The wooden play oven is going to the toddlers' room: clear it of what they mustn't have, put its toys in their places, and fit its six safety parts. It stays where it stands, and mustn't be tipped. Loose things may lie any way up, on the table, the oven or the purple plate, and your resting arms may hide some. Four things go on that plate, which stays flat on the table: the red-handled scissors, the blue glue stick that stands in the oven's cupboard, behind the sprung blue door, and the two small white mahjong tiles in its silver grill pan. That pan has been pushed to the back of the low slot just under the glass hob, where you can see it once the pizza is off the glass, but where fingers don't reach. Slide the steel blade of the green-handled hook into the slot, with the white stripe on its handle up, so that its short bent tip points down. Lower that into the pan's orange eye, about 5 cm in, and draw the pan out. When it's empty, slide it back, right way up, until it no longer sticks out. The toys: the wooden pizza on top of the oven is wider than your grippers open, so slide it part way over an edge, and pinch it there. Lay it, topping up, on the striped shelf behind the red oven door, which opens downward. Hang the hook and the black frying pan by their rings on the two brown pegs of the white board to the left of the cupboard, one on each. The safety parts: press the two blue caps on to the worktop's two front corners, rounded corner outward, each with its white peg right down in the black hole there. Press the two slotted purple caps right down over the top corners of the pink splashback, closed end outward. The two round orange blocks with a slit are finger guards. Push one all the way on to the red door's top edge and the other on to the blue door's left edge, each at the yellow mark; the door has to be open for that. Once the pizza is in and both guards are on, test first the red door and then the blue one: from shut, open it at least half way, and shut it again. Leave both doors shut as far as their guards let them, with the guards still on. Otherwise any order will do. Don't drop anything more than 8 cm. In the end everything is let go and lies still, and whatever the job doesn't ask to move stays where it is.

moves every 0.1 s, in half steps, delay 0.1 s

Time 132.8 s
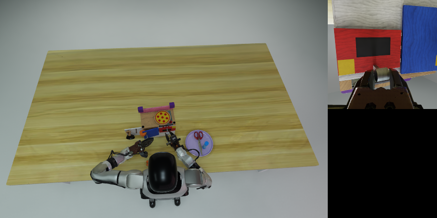C563 R504784356451514586413500451020e556774280 L485757334588482543505412452045e420739285

R506532462
R506542458
R506552464
R503558470
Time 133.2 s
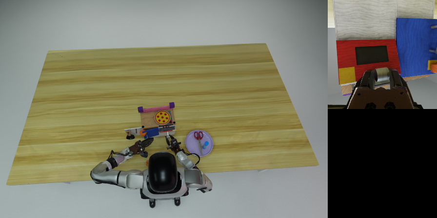C563 R505790350451514586413499451020e555774276 L485757334588482543505412452045e420739285

R503566480
R501578484
R500578496
R498566506
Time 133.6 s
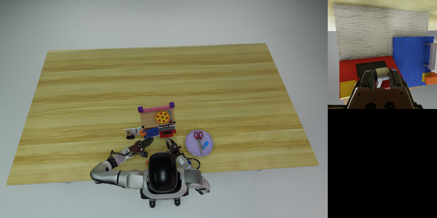C563 R505801347451514586413499451020e551776275 L485757334588482543505412452045e420739285

R498548510
R498534510
R500516506
R500506502
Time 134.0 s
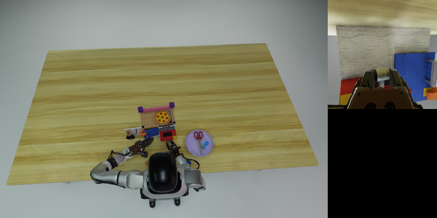C563 R505808349452514586413499451020e547777278 L485757334588482543505412452045e420739285

hold
hold
R498500498502498500520
R498500498502498500520
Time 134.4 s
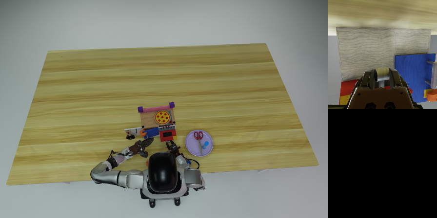C563 R505808350451513586413499451024e547778279 L485757334588482543505412452045e420739285

R498502498500500498514
R500504496
R498502496
R500504496
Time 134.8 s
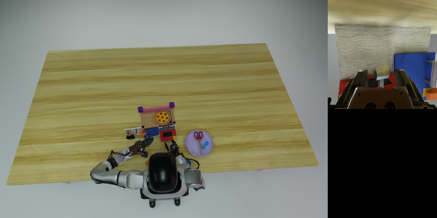C563 R504807350451513586413500451038e547778279 L485757334588482543505412452045e420739285

R500504496
hold
hold
hold
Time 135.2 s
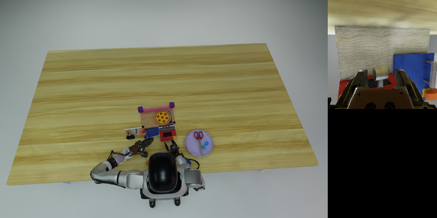C563 R504808349451514586413500450038e547777278 L485757334588482543505412452045e420739285

hold
R507498486 L504490494492498498500
R515496473 L507478488486496495500
R517486439510498496500 L509462480476494491500
R514478415520496493500 L513452475473494489500
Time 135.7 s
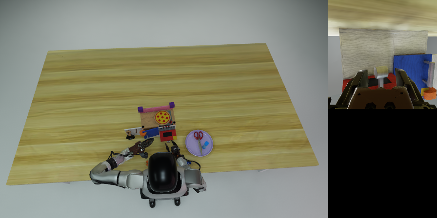C563 R507808344452515586413501451038e550776274 L485755332587484546505409458045e420736283

R502440428533484474540 L513458477475496489500
R490408455540474456540 L511468483480498491500
R484384499539468440526 L506484492490498494500
R483382527533468434507 L502494498
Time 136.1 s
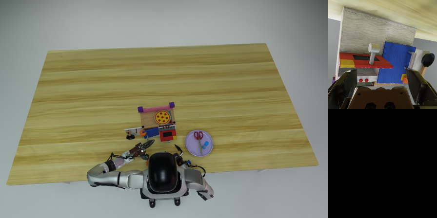C563 R507797334443511581424530442077e558771269 L487749329586486549502405469045e419730281

R490392550526472427500
R491406556520474425500
R493426558514480425500
R495442560512482422500
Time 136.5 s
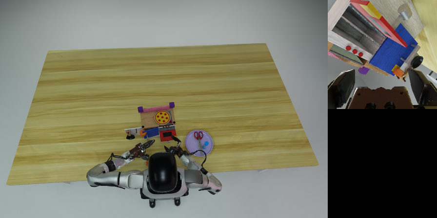C563 R503780342435527571459566437077e566765280 L487748329586485550501405469045e419730281

R497460560510486420500
R501472560508488420500e479458633
R505488560508494428500e473454611
R509496563511496436500
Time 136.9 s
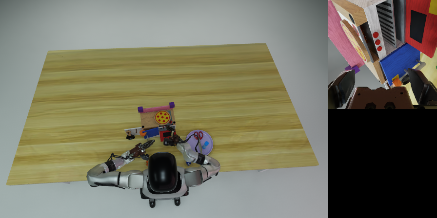C563 R500773352445549567501581441077e564759301 L487748329585485550501405470045e419730281

R511508559513500449500
R509512555514500459500
R508508544513502471500
R506500536513500479500
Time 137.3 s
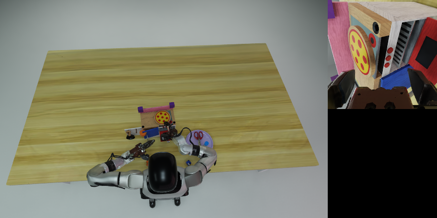C563 R501776360458559569524581446077e560753311 L487748329585485550501405470045e419730281

R503492524508502490500
R503486518506502496500
R501482514506502500500
R501480514508502500500
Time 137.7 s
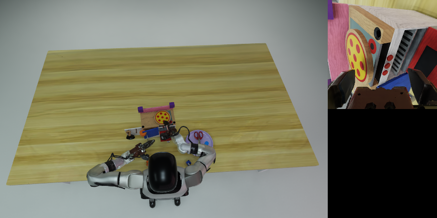C563 R501778361461561569529580447077e559752313 L487748329585485550501405470045e419730281

R501480514508502500500
R503480516508502502500
R501484512
R502488508
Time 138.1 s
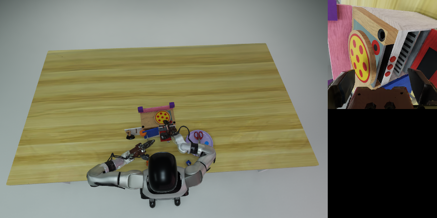C563 R501776363461558571528581449077e559752313 L487748329585485550501405470045e419730281

R500494502
R500496502
hold
hold
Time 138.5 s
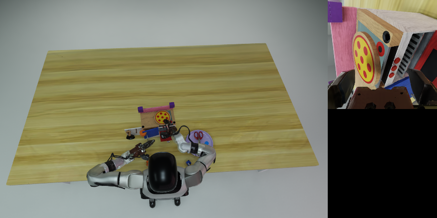C563 R501775363461558572528582449077e559752313 L487748329585485550501405470045e419730281

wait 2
R496508508
R491516516
R487526525
R487530529
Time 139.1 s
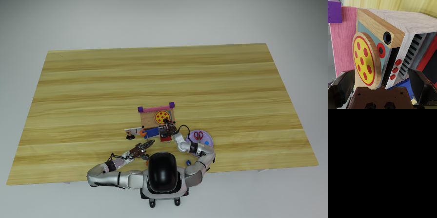C563 R500777365461557572527582450077e558753314 L487748329585485550501405470045e419730281

R489532519
R496532510
R498526500
R498526496
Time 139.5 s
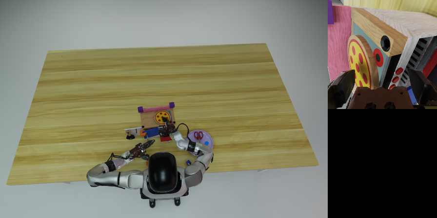C563 R499781369461557572527582450077e556754314 L487748329585485550501405470045e419730281

R498518496
R498512496
R503512484
R507512476
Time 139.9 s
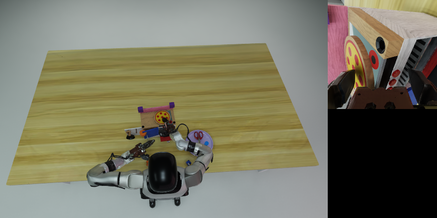C563 R499782369460556573527583451077e556755313 L487748329585485550501405470045e419730281

R510512464
R512512463
R512512461
R512512461
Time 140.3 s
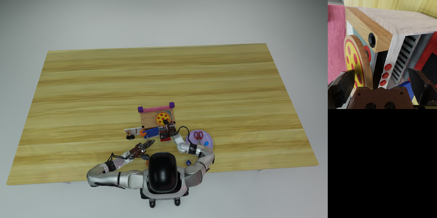C563 R501782364460556573527583451077e558755311 L487748329585485550501405470045e419730281

R512512463
R510512466
R505512476
R503512484
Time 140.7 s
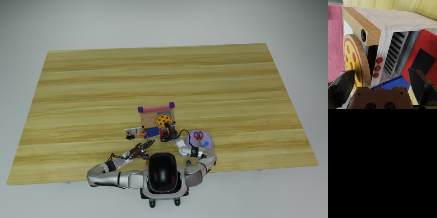C563 R502782360460556573527583451078e560756310 L487748329585485550501405470045e419730281

R500504492
R500494494
R500482494500498500500
R500472496508498504500
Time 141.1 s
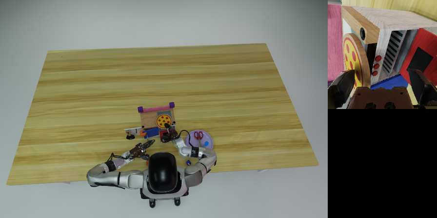C563 R502781359460557572528582450078e561755309 L487748329585485550501405470045e419730281

R500476496519496513500
R502482496531492520500
R502488494537488524491
R498484494539486524491
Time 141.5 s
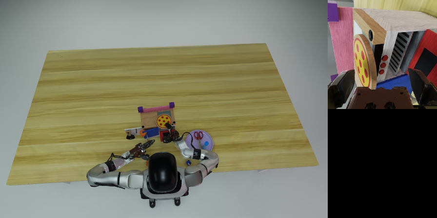C563 R504778358454542578521591463075e564756304 L487748329585485550501405470045e419730281

R498484496539488524487
R498486494539488524491
R500490494537488522487
R500492492535488522491
